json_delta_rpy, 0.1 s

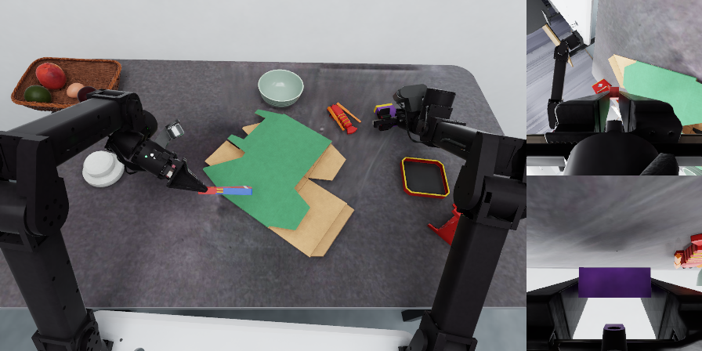R 621 -361 47, 79 22 -57, -26 96 2, 51. L 301 125 145, -30 -83 -48, 60 22 -77, 12. Camera -18 5 717, 53 -1 -85, 2 -100 3

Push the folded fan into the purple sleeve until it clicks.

{"right": {"position": {"x": -19.4, "y": 13.9, "z": 10.6}, "rotation": {"roll": 0.6, "pitch": 1.5, "yaw": 4.9}, "grip": 0.11}, "left": {"grip": 0.00}}
